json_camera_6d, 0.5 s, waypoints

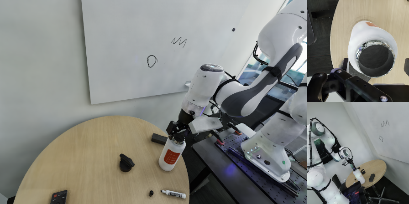R 116 167 582, -21 81 55, -90 5 -42, 87. Camera 655, 21 -81 -55
{"arm": {"position": [0.116, 0.167, 0.582], "rotation": [0.370, 0.586, -0.721, -0.905, 0.050, -0.423], "gripper": 0.087}}

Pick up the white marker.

{"arm": {"position": [0.127, 0.144, 0.530], "rotation": [0.676, 0.346, -0.650, -0.734, 0.247, -0.632], "gripper": 0.087}}
